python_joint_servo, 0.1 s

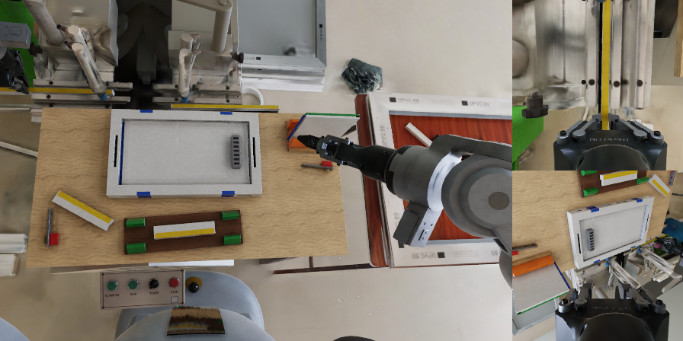R joints 132 34 -146 129 7 37 -31, 369 -182 465, 46 48 -75, -1 85 53, 40. L joints -41 -55 128 -54 -53 1 61, 589 423 134, 0 -2 -100, -100 -6 0, 12. Camera 142 9 1068, 27 -15 -95, 0 -99 16
right.servo_j([2.310, 0.600, -2.554, 2.256, 0.120, 0.650, -0.537])
right.gripper.move(0.040)
left.servo_j([-0.717, -0.960, 2.234, -0.944, -0.917, 0.012, 1.064])
left.gripper.move(0.012)

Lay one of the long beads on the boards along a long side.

left.servo_j([-0.718, -0.949, 2.238, -0.935, -0.911, -0.007, 1.067])
left.gripper.move(0.000)
